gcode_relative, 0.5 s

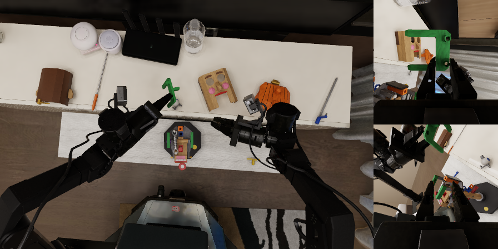R 428 -110 223, 19 96 -21, 42 -28 -86, 27. L 483 25 247, 72 -60 -35, 18 -32 93, 24. Camera 384 -34 870, 5 1 -100, 8 -100 -1

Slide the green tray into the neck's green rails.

T1 G91 G1 X13.9 Y31.6 Z47.7 A5.9 B19.3 C-3.9 S28.5
T2 G91 G1 X-37.9 Y-6.5 Z59.9 A-18.6 B0.1 C-0.6 S0.0
